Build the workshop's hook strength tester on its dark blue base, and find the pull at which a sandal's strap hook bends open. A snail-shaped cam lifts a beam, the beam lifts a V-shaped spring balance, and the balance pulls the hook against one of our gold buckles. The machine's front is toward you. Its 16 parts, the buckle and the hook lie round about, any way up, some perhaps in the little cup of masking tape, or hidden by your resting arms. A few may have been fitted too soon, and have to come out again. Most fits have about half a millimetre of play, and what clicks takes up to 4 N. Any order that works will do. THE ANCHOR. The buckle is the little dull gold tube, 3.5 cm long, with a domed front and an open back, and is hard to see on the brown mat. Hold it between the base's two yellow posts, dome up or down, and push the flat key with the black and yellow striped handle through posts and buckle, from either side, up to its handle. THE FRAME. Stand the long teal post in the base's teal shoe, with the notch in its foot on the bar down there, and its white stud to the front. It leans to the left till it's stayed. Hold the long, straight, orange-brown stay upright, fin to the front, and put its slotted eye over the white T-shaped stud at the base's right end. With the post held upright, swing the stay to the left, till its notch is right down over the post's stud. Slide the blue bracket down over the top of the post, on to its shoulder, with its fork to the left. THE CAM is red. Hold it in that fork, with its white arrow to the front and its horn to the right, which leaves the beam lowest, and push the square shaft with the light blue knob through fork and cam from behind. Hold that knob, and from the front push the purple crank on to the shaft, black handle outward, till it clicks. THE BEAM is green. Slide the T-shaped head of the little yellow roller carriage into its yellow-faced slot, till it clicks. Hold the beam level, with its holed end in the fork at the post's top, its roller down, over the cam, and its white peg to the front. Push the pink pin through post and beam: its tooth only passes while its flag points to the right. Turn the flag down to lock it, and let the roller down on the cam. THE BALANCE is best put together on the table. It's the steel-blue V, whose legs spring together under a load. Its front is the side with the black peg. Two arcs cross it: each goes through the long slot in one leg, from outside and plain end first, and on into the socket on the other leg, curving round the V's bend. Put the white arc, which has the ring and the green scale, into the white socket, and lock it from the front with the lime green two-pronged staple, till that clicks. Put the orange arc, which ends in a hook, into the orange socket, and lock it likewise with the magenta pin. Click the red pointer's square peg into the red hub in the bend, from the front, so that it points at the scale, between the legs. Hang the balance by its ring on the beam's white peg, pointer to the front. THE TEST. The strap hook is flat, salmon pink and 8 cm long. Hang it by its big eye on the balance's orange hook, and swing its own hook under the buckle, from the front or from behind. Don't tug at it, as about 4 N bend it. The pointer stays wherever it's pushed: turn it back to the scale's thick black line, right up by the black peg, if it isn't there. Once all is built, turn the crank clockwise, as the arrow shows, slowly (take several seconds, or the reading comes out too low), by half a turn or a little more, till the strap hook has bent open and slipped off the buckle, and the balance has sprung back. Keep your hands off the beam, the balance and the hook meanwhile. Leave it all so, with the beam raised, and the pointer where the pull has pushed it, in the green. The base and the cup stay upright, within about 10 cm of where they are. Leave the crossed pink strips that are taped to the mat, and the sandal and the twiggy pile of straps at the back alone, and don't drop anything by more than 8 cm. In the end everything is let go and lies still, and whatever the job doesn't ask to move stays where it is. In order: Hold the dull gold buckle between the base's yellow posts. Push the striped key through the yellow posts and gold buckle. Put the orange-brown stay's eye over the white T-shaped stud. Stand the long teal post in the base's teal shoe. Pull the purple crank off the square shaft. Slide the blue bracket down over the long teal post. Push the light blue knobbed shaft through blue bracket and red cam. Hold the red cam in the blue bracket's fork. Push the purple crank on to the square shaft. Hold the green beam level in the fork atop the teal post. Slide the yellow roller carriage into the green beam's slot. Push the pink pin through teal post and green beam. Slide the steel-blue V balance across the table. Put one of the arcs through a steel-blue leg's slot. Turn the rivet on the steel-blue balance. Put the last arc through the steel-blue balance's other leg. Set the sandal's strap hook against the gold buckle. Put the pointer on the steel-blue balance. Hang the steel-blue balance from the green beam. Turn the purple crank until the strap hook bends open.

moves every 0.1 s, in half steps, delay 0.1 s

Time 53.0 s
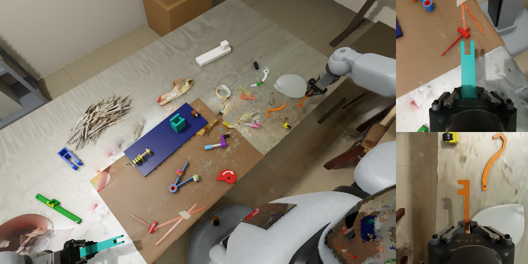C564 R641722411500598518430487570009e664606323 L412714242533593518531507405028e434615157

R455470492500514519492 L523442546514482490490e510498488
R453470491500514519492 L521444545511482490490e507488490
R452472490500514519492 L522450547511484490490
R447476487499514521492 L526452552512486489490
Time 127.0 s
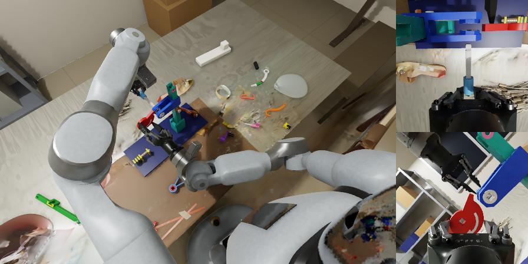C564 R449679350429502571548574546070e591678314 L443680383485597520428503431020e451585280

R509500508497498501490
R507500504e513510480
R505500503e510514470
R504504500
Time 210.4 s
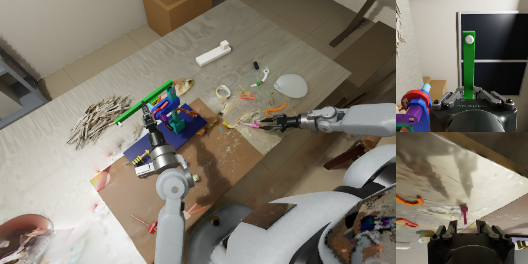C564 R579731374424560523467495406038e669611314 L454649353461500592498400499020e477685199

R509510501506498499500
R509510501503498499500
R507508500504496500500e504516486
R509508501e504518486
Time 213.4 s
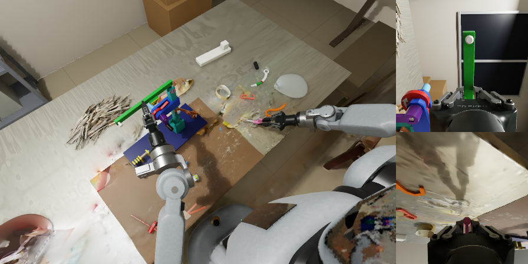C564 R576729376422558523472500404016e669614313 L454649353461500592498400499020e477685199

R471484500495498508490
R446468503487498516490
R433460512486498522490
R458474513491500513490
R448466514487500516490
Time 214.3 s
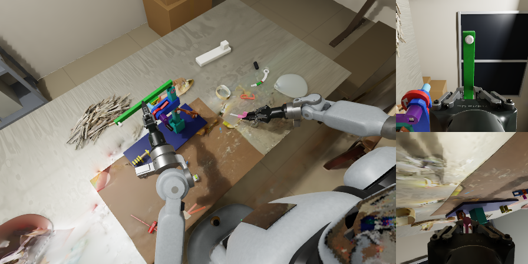C564 R552714376409540507479470407016e665632311 L454649353461500592498400499020e477685199

R410434514471498527490
R414430516472500525490
R414430511472500525490
R414428509471500527490
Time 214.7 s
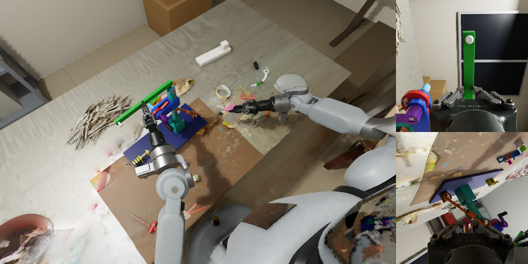C564 R534701378403524499488448416016e658644313 L454649353461500592498400499020e477685199

R415428510471502527490
R417426511472502525490
R417424511472500525490
R417422511471500527490
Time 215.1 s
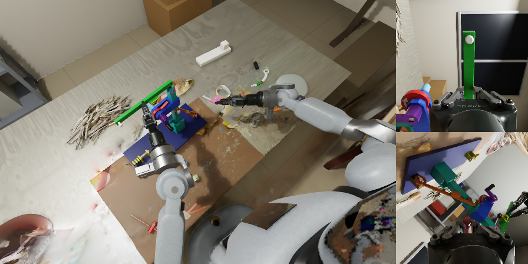C564 R517686379400506497498429429016e648654315 L454649353461500592498400499020e477685199

R417424511471502527490
R416422508473500528490
R418418509473500528490
R450450508485500516490
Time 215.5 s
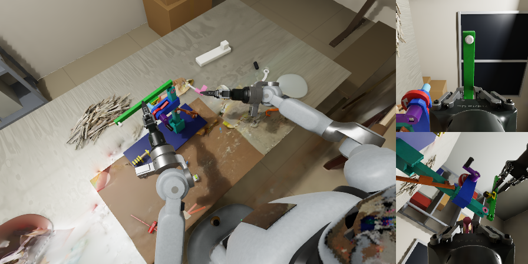C564 R500671381401486498513417446016e637663317 L454649353461500592498400499020e477685199

R483484504
R501502503
hold
hold
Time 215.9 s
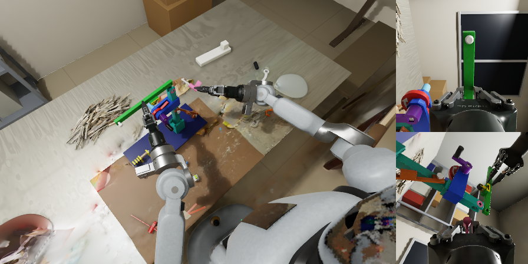C564 R496667381402481499517416449016e633665317 L454649353461500592498400499020e477685199

hold
R505488489493510493490 L500504500
R512474477485518486490 L500510500
R515460458484520485490 L500514500
R512458455484520487490 L500516500
R506460449482518488490e551480461 L501516498
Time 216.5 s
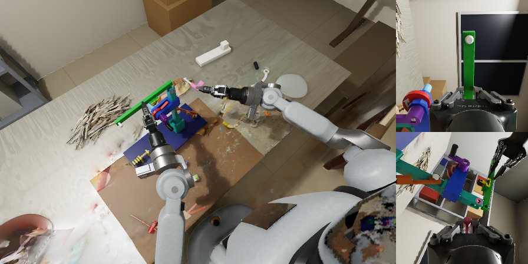C564 R499663379401492514501410457016e642664310 L454650353460500592498400499020e478685198

R505462451480520490490e542482468 L503518499
R497464446478518493490 L503518499
R486470441475514498490 L502518501
R474478445475508505490 L502516501
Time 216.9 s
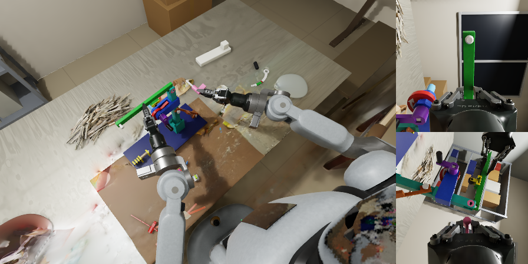C564 R499658371404503529489404473016e648662303 L454653353460500592498400499020e478685197

R468486453477502509490 L502516501
R472498465480500509490 L503512499
R476500475486498507490 L503512499
R479500481490498508490 L503508499
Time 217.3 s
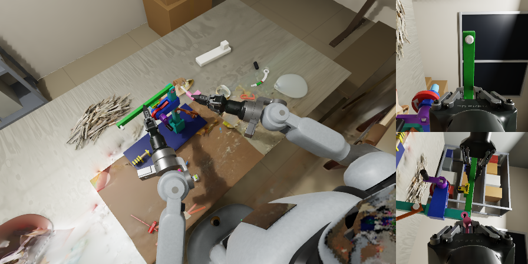C564 R494656362405503531493401488016e645667299 L454655353460500592498400499020e479685196

R482502488491498506490 L502508501
R487504491492498505490 L502506501
R490502493495498504490 L502506501
R490504493495498504490 L503506499
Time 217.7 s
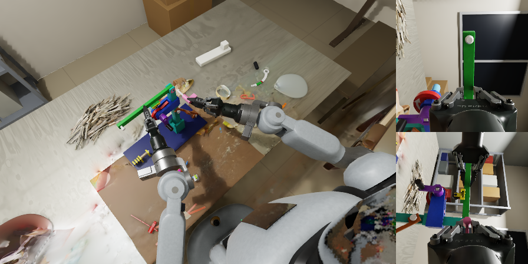C564 R491656360404500529497400493016e642669298 L454656353460500592498400499020e479685196

R492502495495498504490 L503506499
R492502495 L503504499
R492502495496500502490 L502504501
R493502496 L502504501
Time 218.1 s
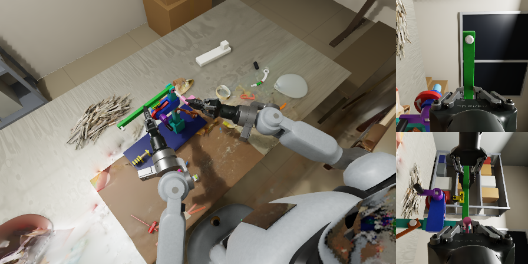C564 R489657358404499528500400496016e641670298 L454657353460500592498400499020e479685196

L503504499
hold
hold
hold
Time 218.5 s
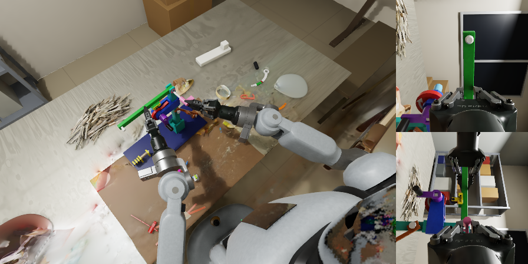C564 R489657358404499528500400497016e640671297 L454657353460500592498400499020e479685196

hold
R498500503498500499490 L502498501
R496500507497502498490
R495498508
R492498505
R494498506
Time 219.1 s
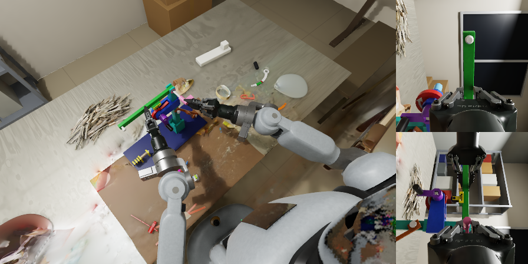C564 R488657359404500529499400498016e639671298 L455657353461500592498400499020e479685196

R495500504
R495500504
R494500506
R497500505
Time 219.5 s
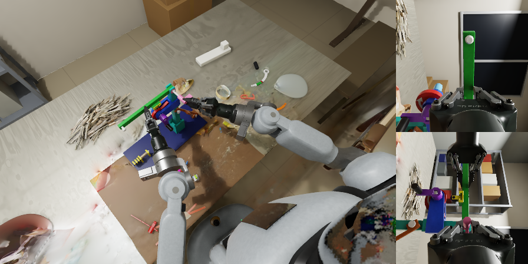C564 R487657360404500529499400499016e638672299 L455657353461500592498400499020e479685196

hold
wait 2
R497500501
R495500504
R493500507
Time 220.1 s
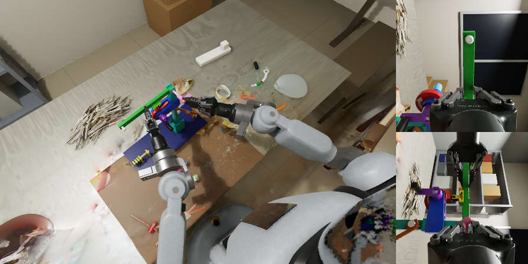C564 R486657361404500529499400499016e637672299 L455657353461500592498400499020e479685196

R493500507
R493500507
R491500506
R494500506
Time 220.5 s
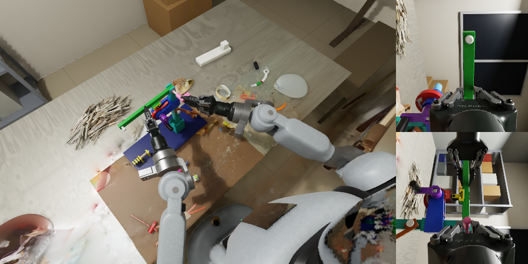C564 R485657362404500529499400498016e636673300 L455657353461500592498400499020e479685196

hold
hold
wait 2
R496500502
R494500506
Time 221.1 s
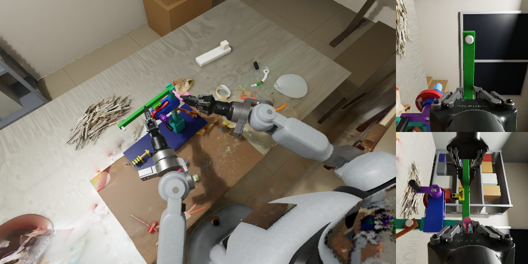C564 R484657363404500529499400499016e635673301 L455657353461500592498400499020e479685196

R494500506
R494500506
R493500507
R493500507
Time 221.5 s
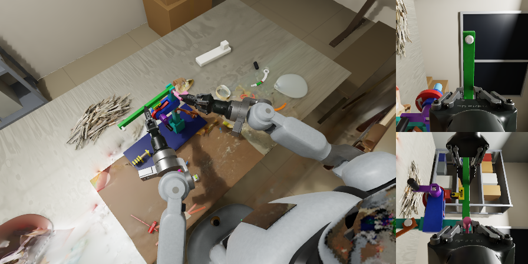C564 R483657364404500529499400499016e634673302 L455657353461500592498400499020e479685196

R493500507
R493500507
R493500507
R493500507
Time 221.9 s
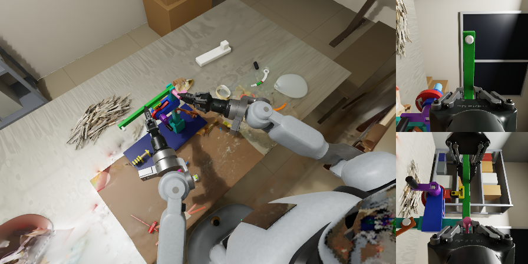C564 R481657366404500529499400499016e632674303 L455657353461500592498400499020e479685196

R495498504
hold
hold
hold
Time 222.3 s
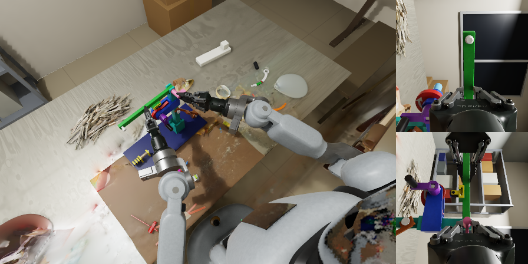C564 R481657366404501529499400499016e631674303 L455657353461500592498400499020e479685196

R500498500489500510490 L500502500
R500498500480500520490 L500504500501498498490
R500498500477500525490 L500506500502498497490
R501500498477500525490 L500506500504500498490
R501500498477500525490 L500506500504500498490
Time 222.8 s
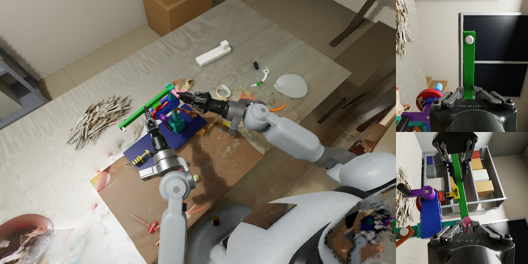C564 R481657366405492530512401512016e629677299 L455658353460500592497400498020e480685196

R501500498475500524490 L500506500502500497490
R500498500475500524490 L499506502502500497490
R501498498477500525490 L499506502504500498490
R501500498477502525490 L502506501504500498490
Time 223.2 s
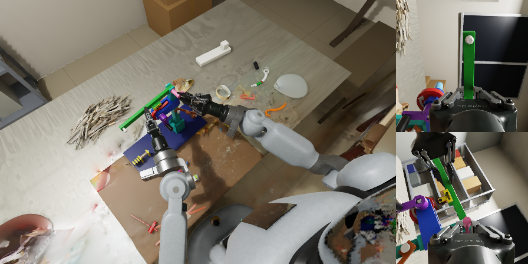C564 R481657367407481532529409529016e625680293 L455659354460499592495400496020e481685195

R501500498477500525490 L500506500502500497490e493498496
R501498498477500525490 L500506500502500497490e491498496
R501498498477500525490 L500504500504500498490
R501498498475500524490 L500506500
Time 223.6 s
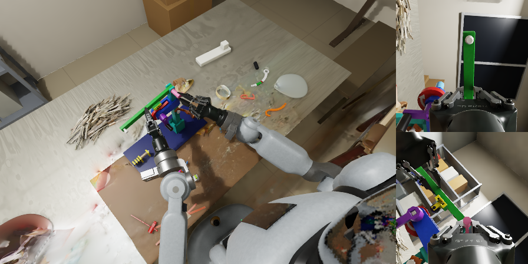C564 R481656367412470537544421543016e621684287 L455659353460498591492400494020e481685195

R501498498477500525490 L500506500502500497490
R501498498477500525490 L502506501502500497490
R501498498477500525490 L500506500504500498490
R501498498477500525490 L500506500504500498490
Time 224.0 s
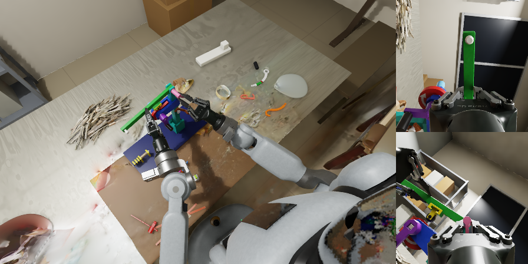C564 R481656367418462543557439555016e616686281 L455660354460497591490401492020e482685195

R501498498477500525490e491502496 L499506502502500497490
R501498498477500525490e495500504 L499506502502500497490e491498499
R499498497478500524490 L498506499504500498490e491498496
R499498497477500525490 L498506499504500498490
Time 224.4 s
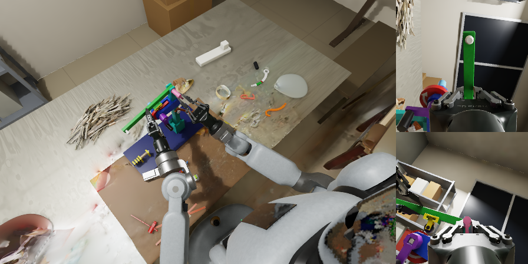C564 R481656367425456550566460564016e613687279 L455661354460496591488401490020e483685195

R501498498477500525490e490502501 L500506500
R501498498477500525490e497500512 L502506501502500497490
R499498497478500524490 L499506502
R499498497487500513490 L497504501
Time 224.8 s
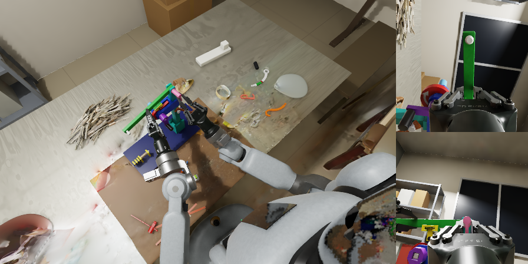C564 R481656367434453558571485568016e610687279 L455662354460495591486402488020e483685194

R499498497e500500504
Re505498510
R499496497
hold
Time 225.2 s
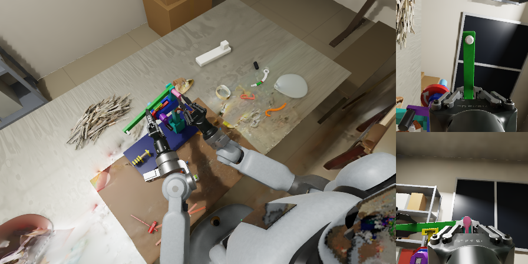C564 R481656367436453560572490569016e610688278 L455662354460494591486402488020e483685194

hold
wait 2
R501498498502500501514 L500502500501500498514
R499498497502500501512 L500502500501500498512
R500500500500500500510 L500500500500500500510
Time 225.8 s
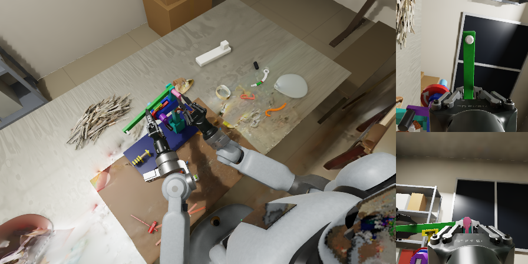C564 R481655366436453560572490569020e610688279 L455662354460494591485402487024e483685194

R501504503
R501504503
R499504502
hold
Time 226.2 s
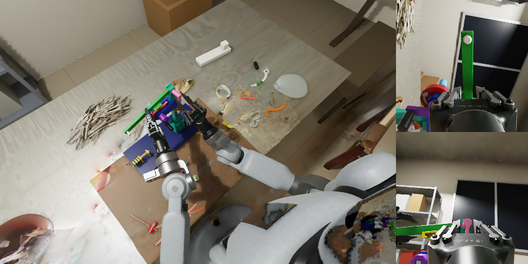C564 R481655366436453560572490569026e610688278 L455662354460494591486402487030e484685194

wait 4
R518514483 L513502473
R538528467 L525504447
R537540462500494493500e567484500 L529510452496512507500
R524538466500488486500e572478521 L526512471491520511500
